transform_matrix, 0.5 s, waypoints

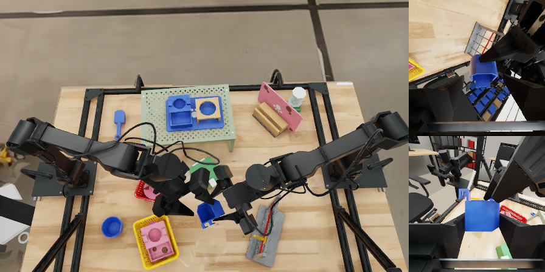R -155 -6 225, -31 83 -46, 91 40 12, 50. L -155 26 254, -39 -69 -61, 23 -71 66, 73. Camera -308 7 1020, 43 0 -90, -2 -100 -2
right matrix: -0.281 0.908 -0.310 -0.155 0.377 0.402 0.834 -0.006 0.882 0.117 -0.456 0.225; gripper: 0.050
left matrix: 0.891 0.229 -0.391 -0.155 -0.120 -0.713 -0.691 0.026 -0.437 0.663 -0.608 0.254; gripper: 0.073

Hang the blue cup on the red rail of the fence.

right matrix: -0.281 0.908 -0.310 -0.155 0.377 0.402 0.835 -0.006 0.883 0.117 -0.455 0.225; gripper: 0.008
left matrix: 0.890 0.222 -0.398 -0.165 -0.128 -0.716 -0.687 0.009 -0.437 0.662 -0.609 0.241; gripper: 0.074
